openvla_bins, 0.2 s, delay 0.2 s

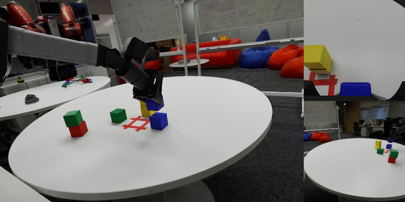R 9 7 677, 53 33 78, 82 5 -57, 47. Camera 328, -16 -93 -32

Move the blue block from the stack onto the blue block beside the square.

130 132 131 128 128 128 8
